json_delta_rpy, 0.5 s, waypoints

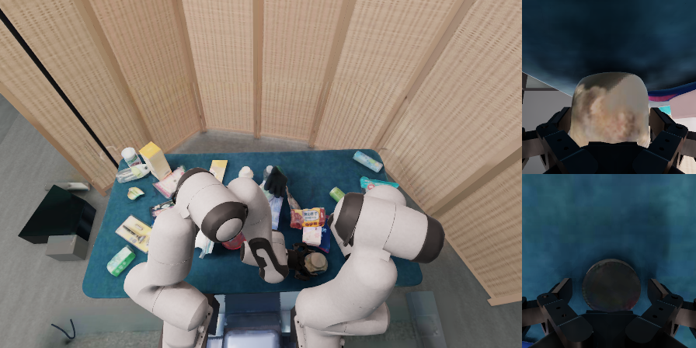R 259 -410 16, 0 0 -100, -99 -11 0, 85. L 209 -232 45, 6 -89 -45, 100 7 0, 85. Camera -112 -15 1210, 53 3 -84, 8 -100 2

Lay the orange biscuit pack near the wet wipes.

{"right": {"position": {"x": 37.6, "y": 39.3, "z": 97.1}, "rotation": {"roll": -1.5, "pitch": 0.3, "yaw": -0.2}, "grip": 1.00}, "left": {"position": {"x": 17.1, "y": 14.4, "z": 141.8}, "rotation": {"roll": 5.1, "pitch": 0.2, "yaw": -6.7}}}
